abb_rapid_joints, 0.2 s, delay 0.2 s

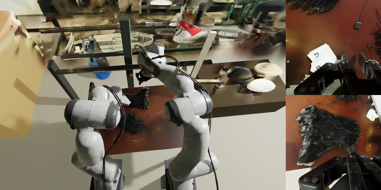R joints 14 28 4 -90 23 109 -2, 595 35 224, -24 35 -91, -11 92 38, 2. L joints -23 15 18 -147 8 156 -142, 420 232 26, -8 13 -99, -79 -61 -2, 27. Camera -111 11 1247, 51 0 -86, 1 -100 1
T_ROB_R: MoveAbsJ [14.3,28.1,3.7,-89.8,22.6,109.3,-1.9], vmax, fine, tool0;
T_ROB_R: g_MoveTo 2.0;
T_ROB_L: MoveAbsJ [-23.3,14.5,17.9,-147.5,8.2,156.5,-142.4], vmax, fine, tool0;
T_ROB_L: g_MoveTo 27.4;

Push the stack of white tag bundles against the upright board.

T_ROB_R: MoveAbsJ [14.3,34.0,4.4,-80.8,23.3,104.4,0.2], vmax, fine, tool0;
T_ROB_R: g_MoveTo 1.6;
T_ROB_L: MoveAbsJ [-21.2,14.8,16.4,-148.6,5.1,158.2,-139.2], vmax, fine, tool0;
T_ROB_L: g_MoveTo 28.2;
